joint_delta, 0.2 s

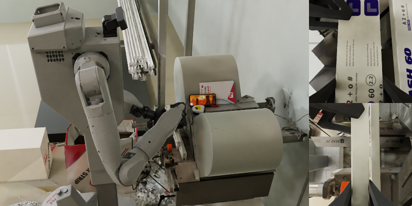R joints -11 -27 37 113 37 -45 83, 413 -3 143, 0 45 -89, 100 -1 -1, 21. L joints -20 41 -32 -109 -67 4 -19, 405 94 121, 81 -59 -3, -2 1 -100, 56. Camera 68 -1468 1340, 13 82 -56, 99 -15 0

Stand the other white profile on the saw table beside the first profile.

R501501500499496503499479 L500499500501501497494466
